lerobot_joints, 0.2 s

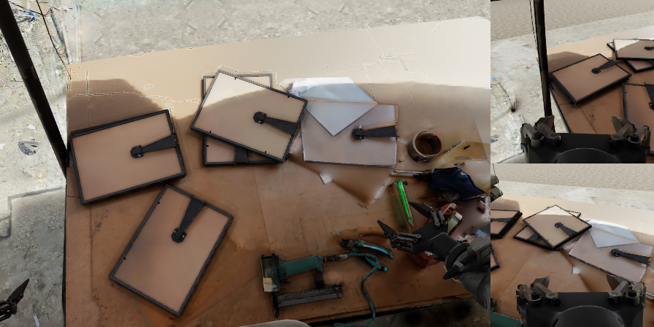R joints 39 -50 -69 128 62 -35 -39, 322 -411 231, 73 32 -60, 37 -93 -5, 89. L joints 139 -44 -111 -121 -55 29 47, 311 436 242, 73 -37 -58, -45 -89 1, 89. Camera 103 -37 1207, 37 -6 -93, -15 -99 0
{"right_j1.pos": 39.3, "right_j2.pos": -50.0, "right_j3.pos": -69.3, "right_j4.pos": 128.4, "right_j5.pos": 62.4, "right_j6.pos": -35.1, "right_j7.pos": -38.8, "right_grip.pos": 100, "left_j1.pos": 139.2, "left_j2.pos": -43.8, "left_j3.pos": -111.2, "left_j4.pos": -120.9, "left_j5.pos": -55.1, "left_j6.pos": 29.0, "left_j7.pos": 46.6, "left_grip.pos": 100}

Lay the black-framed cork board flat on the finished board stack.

{"right_j1.pos": 41.4, "right_j2.pos": -41.5, "right_j3.pos": -76.0, "right_j4.pos": 132.8, "right_j5.pos": 68.3, "right_j6.pos": -40.7, "right_j7.pos": -24.8, "right_grip.pos": 92, "left_j1.pos": 139.5, "left_j2.pos": -39.3, "left_j3.pos": -105.9, "left_j4.pos": -119.2, "left_j5.pos": -55.4, "left_j6.pos": 26.0, "left_j7.pos": 45.5, "left_grip.pos": 94}
